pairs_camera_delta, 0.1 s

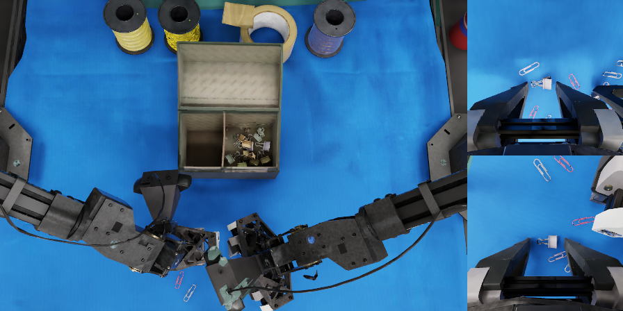R 9 202 741, -44 38 81, -39 -90 20, 41. L -88 166 746, 14 20 97, 99 -9 -13, 35. Camera 781, 2 -23 -97

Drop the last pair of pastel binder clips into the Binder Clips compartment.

R: position x=+0 y=+0 z=+0 rotation rx=+0.0 ry=+0.0 rz=+0.0 grip=+1 | L: position x=-1 y=+0 z=+2 rotation rx=+0.1 ry=-0.2 rz=+0.1 grip=-1
